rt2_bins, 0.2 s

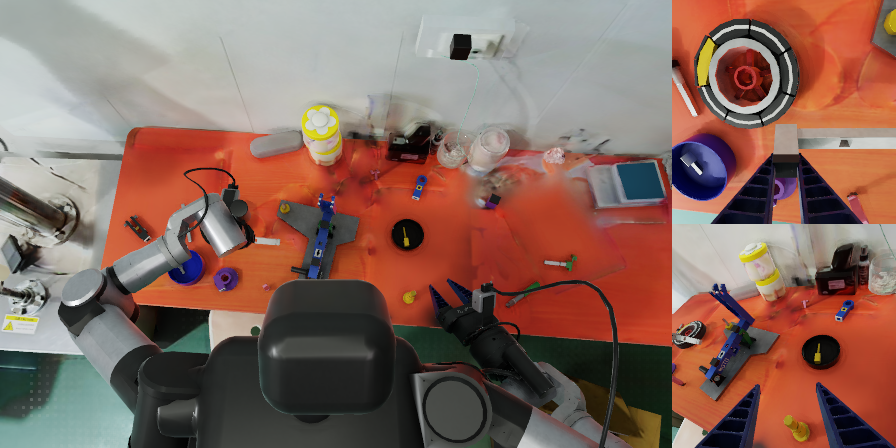R 225 -278 214, 82 42 -39, 32 -90 -30, 50. L 373 229 102, 21 10 -97, -7 -99 -12, 20. Camera 41 -34 1244, 31 0 -95, -1 -100 0

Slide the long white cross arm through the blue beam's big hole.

0 128 128 128 128 128 128 133 135 115 123 125 142 120 255
